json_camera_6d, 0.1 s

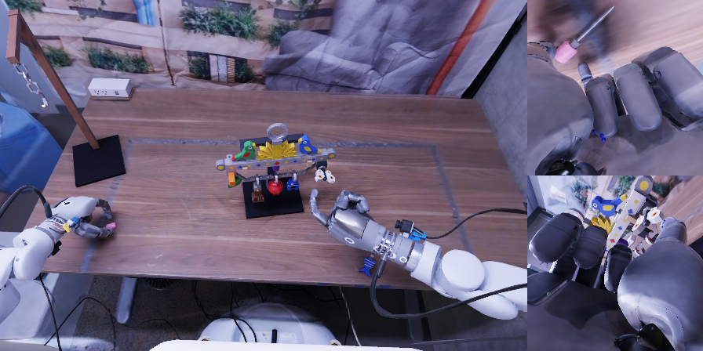R 156 38 777, -13 -79 60, 96 4 27, 61, tips -57 -128 242, -53 -201 241, -19 -135 143, 4 -133 146, 21 -137 140. L -436 137 958, 6 54 84, -33 -78 53, 32, tips -81 146 216, -82 189 217, -35 141 113, -14 141 110, 7 145 107. Camera 881, 0 -58 -81
{"right": {"position": [0.156, 0.038, 0.777], "rotation": [0.236, -0.615, -0.752, 0.963, 0.044, 0.267], "gripper": 0.061, "thumb": [-0.057, -0.128, 0.242], "index": [-0.053, -0.201, 0.241], "middle": [-0.019, -0.135, 0.143], "ring": [0.004, -0.133, 0.146], "little": [0.021, -0.137, 0.140]}, "left": {"position": [-0.436, 0.137, 0.958], "rotation": [-0.943, 0.308, -0.126, -0.326, -0.783, 0.529], "gripper": 0.032, "thumb": [-0.081, 0.146, 0.216], "index": [-0.082, 0.189, 0.217], "middle": [-0.035, 0.141, 0.113], "ring": [-0.014, 0.141, 0.110], "little": [0.007, 0.145, 0.107]}}

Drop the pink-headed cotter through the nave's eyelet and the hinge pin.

{"right": {"position": [0.156, 0.039, 0.777], "rotation": [0.236, -0.615, -0.753, 0.963, 0.043, 0.266], "gripper": 0.064, "thumb": [-0.057, -0.129, 0.242], "index": [-0.053, -0.200, 0.241], "middle": [-0.019, -0.135, 0.143], "ring": [0.004, -0.133, 0.146], "little": [0.021, -0.137, 0.140]}, "left": {"position": [-0.435, 0.141, 0.965], "rotation": [-0.943, 0.309, -0.126, -0.327, -0.782, 0.530], "gripper": 0.032, "thumb": [-0.081, 0.146, 0.216], "index": [-0.082, 0.189, 0.217], "middle": [-0.035, 0.141, 0.113], "ring": [-0.014, 0.141, 0.109], "little": [0.007, 0.145, 0.107]}}
